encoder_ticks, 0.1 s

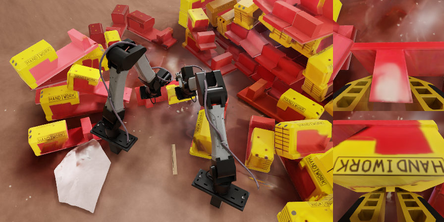R joints 42 137 92 -9 -3 -5, 415 131 92, 39 44 -81, 74 -67 0, 12. L joints -11 108 39 -1 -35 -51, 333 295 90, 39 52 -76, 75 -66 -7, 36. Camera -548 -336 1110, 59 34 -73, 51 -86 0
2527,3606,3094,1945,2013,1991,12,1924,3272,2494,2032,1648,1462,36

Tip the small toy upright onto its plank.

2527,3604,3087,1952,2012,1991,11,1920,3273,2488,2043,1640,1462,24
